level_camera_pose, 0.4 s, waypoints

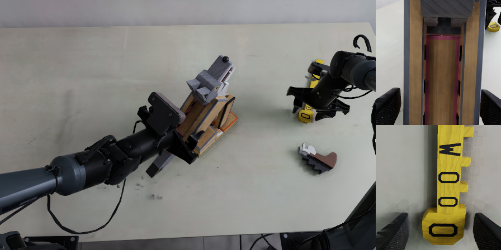R 368 696 386, -1 100 1, 93 1 -37, 61. L 9 564 278, 60 53 60, 71 0 -71, 78. Camera 717, 2 90 44, 100 -2 0
R592674347499600501593501463061 L502641319560553560571500429078

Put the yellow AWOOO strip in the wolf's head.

R592675345499600500593501463019 L502641319560553560571500429079
